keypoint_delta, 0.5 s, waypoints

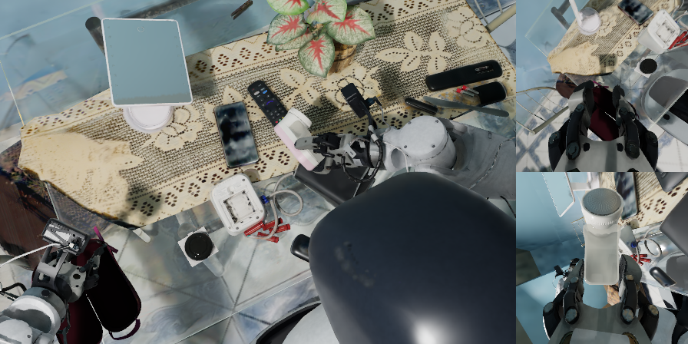R 95 983 386, -81 54 21, 52 84 -14, 59. L -317 983 193, 19 65 74, 91 16 -37, 30. Camera 1200, 0 94 33, 100 0 0

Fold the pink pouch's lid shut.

R606475559564595498543504541 L418549458508490510472541464
